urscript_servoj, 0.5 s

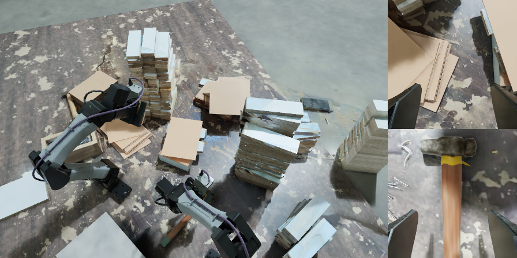R joints 80 89 58 -59 45 86, 138 -73 98, 69 -11 -71, -13 -99 2, 70. L joints -5 52 66 -57 -10 -7, 236 316 266, 74 11 -66, 13 -99 -2, 70. Camera -178 -267 1103, 48 33 -81, 58 -82 1
servoj([1.3932, 1.5456, 1.0177, -1.0214, 0.7780, 1.5090]) # right
rq_move(51) # right
servoj([-0.0811, 0.9094, 1.1591, -0.9873, -0.1718, -0.1222]) # left
rq_move(50) # left

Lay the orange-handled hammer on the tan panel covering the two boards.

servoj([1.3760, 1.6429, 0.8382, -0.7024, 0.8008, 1.4708]) # right
rq_move(77) # right
servoj([-0.0812, 0.9082, 1.1643, -0.9937, -0.1630, -0.1222]) # left
rq_move(49) # left
